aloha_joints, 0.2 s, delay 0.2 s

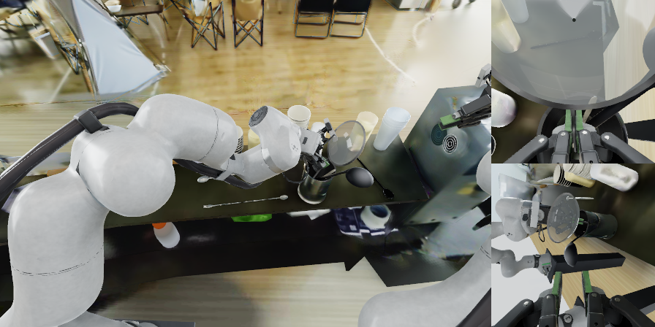R joints -36 40 -11 -62 52 56 -52, 545 -537 361, -4 88 -48, 28 -45 -85, 28. L joints -12 37 -35 -104 -39 165 80, 545 -240 168, 12 -68 -72, -98 -20 3, 7. Camera -5 -6 868, 61 4 -79, 4 -100 -2
[-0.209, 0.651, -0.610, -1.811, -0.682, 2.888, 1.400, 0.07, -0.627, 0.706, -0.199, -1.081, 0.902, 0.985, -0.915, 0.31]

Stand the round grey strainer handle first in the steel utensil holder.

[-0.195, 0.640, -0.624, -1.829, -0.681, 2.891, 1.400, 0.00, -0.627, 0.706, -0.199, -1.081, 0.902, 0.985, -0.915, 0.31]
